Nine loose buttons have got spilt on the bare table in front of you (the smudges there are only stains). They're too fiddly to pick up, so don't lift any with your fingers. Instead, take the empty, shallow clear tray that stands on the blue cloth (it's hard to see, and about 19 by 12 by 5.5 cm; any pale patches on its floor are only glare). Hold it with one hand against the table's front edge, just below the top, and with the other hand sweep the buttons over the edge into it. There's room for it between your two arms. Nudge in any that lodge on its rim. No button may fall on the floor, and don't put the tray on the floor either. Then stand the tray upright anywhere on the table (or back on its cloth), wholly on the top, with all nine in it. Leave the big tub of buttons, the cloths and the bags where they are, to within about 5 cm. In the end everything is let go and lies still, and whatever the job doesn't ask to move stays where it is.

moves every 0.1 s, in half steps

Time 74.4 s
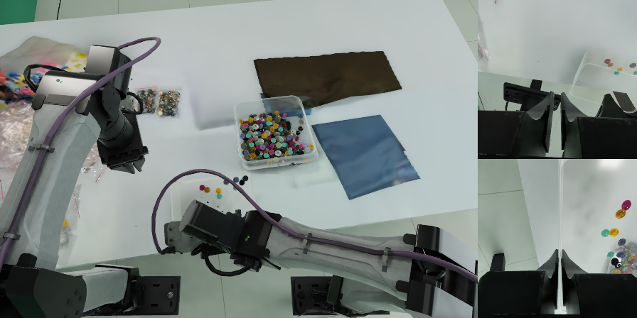C566 R493688292465589529492467594002 L451657314496599516596499528009

R410502486469488529499
R416508475469490527499
R421512470469490527499
R428506464469492527499
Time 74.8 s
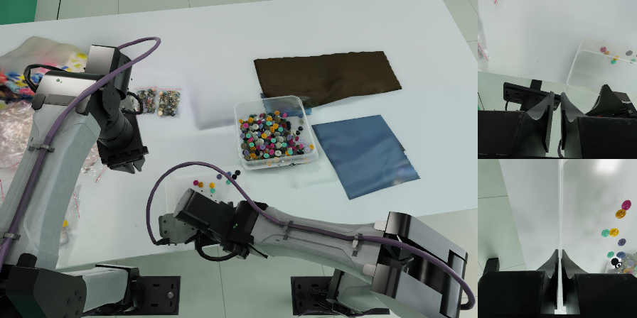C566 R490691296464589527490467594002 L451657314496599516596499529009

R432502459471494530499
R433502455471494528499
R438508453469494527499
R446516449468494525499
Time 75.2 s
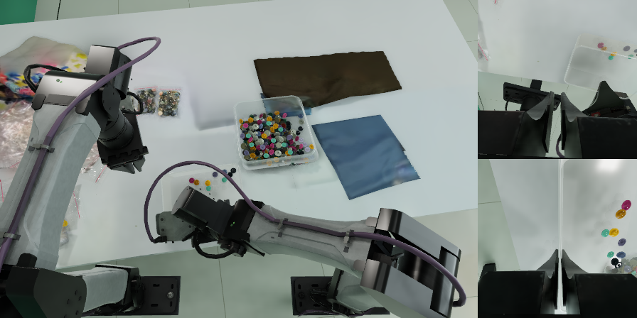C566 R487692297462588528490466593002 L451657314496599516596499529009

R448518448467494522499
R453522446467496522499
R458522445466496520499
R460516444466496520499
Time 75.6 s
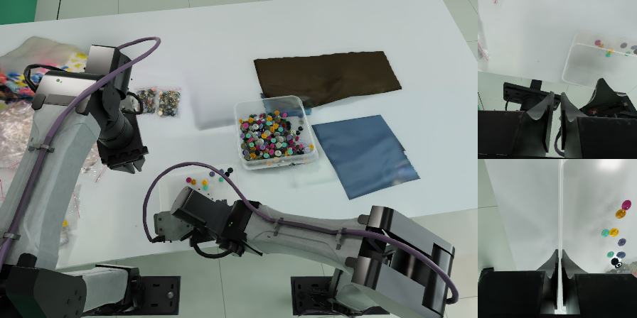C566 R485694298460587529490465593002 L451657314496599516596499529009

R463514443466496520499
R465512441466496518499
R465512441466496518499
R465512441464496517499
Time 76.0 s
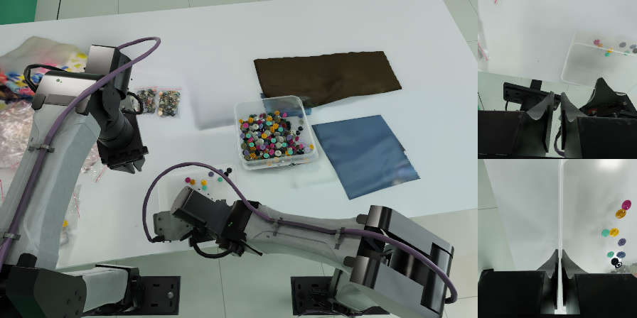C566 R485694298459587528490465593002 L451657314496599516596499529009

R467512442466496518499
R472510446469496515499
R478506454473496512499
R482504462478494509499
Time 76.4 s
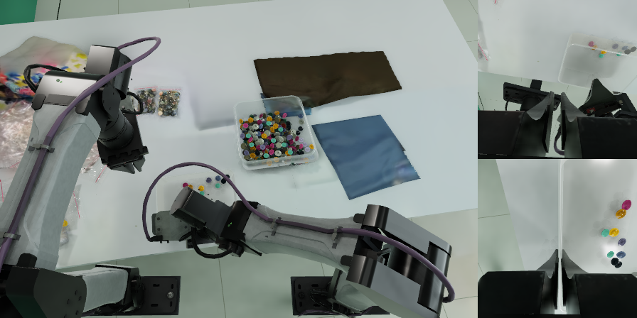C566 R483695295456587522493472596002 L451657314496599516596499529009

R486502468483494507499
R490500475488494504499
R493498485492494504499
R494498487493494502499
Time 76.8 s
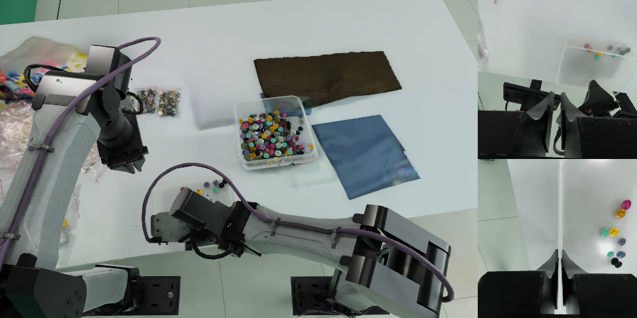C566 R482695293454587519493476597002 L451657314496599516596499529009

R494498487493496502499
R496500488495496502499
R496500492
R499500496
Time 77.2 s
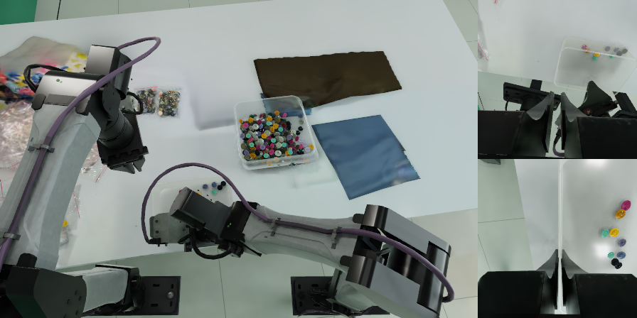C566 R481695292453587516492478597002 L451657314496599516596499529009

hold
hold
hold
R502500501501500498535
R502500501501500498535
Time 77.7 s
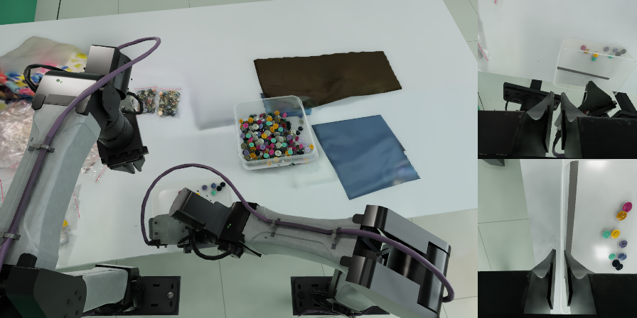C566 R480695290452587513491480597023 L451657314496599516596499529009

R504500506503502499525
R507500511
R507500511505504498500
R507500511
R507500511
R517478506
R527458501
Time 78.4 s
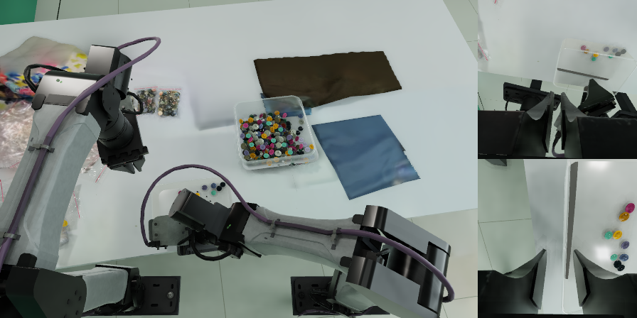C566 R481695290452587513490480598036 L451657314496599516596499529009

R540428495
R544404494
R542394495
R536394500
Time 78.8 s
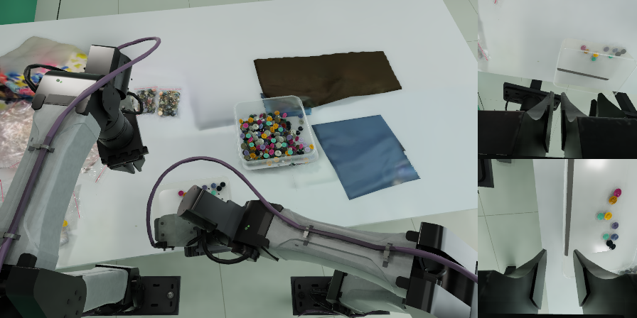C566 R486684288451586513490479597036 L451657314496599516596499529009

R528426504
R524460504
R520484503
R511486504
